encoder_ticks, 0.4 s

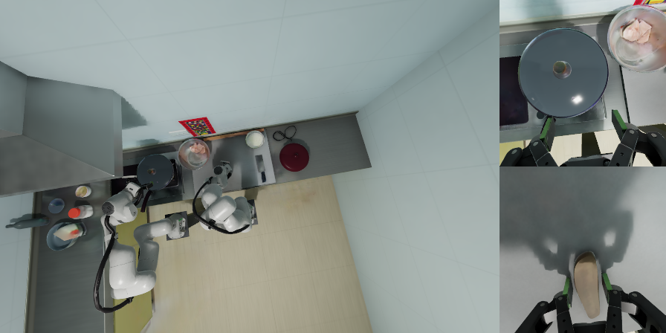R joints 93 13 -64 -158 38 161 9, 352 -202 37, 0 0 -100, -24 -97 0, 49. L joints 3 -64 1 -164 -2 126 5, 342 344 373, 45 -2 -89, 1 -100 3, 88. Camera 146 -413 1507, 17 -3 -99, -17 -99 0
3107,2200,1319,245,2479,3878,2145,49,2081,1316,2055,183,2020,3485,2105,88

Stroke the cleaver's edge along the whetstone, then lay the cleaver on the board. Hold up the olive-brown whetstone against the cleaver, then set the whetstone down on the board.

3235,2180,1175,234,2415,3864,2188,87,1963,1310,1852,128,1923,3566,1922,88
